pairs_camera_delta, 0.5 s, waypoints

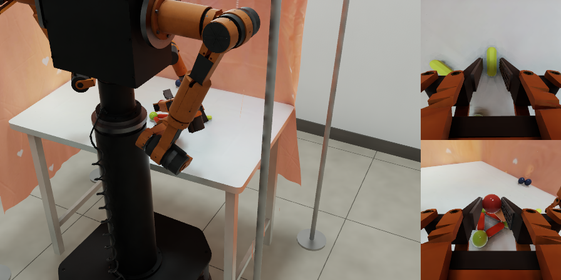R -179 -135 1965, -35 -6 94, 90 -31 31, 34. L -27 -91 2027, 36 73 58, 24 53 -81, 31. Camera 1056, 0 -84 -55

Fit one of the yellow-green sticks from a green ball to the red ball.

R: position x=+0 y=+0 z=+0 grip=-5 | L: position x=+4 y=-3 z=-2 rotation rx=+0.1 ry=+0.2 rz=-0.1 grip=-6
